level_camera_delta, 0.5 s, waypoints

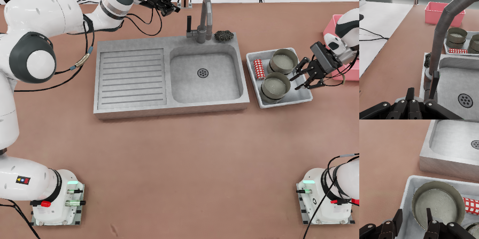R 475 891 506, -58 79 -20, -32 0 95, 42. L -18 798 818, 79 60 15, 19 -1 -98, 0. Camera 1037, -1 93 36, 100 1 0

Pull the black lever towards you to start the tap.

R500500500500500500499 L512498507502503497501
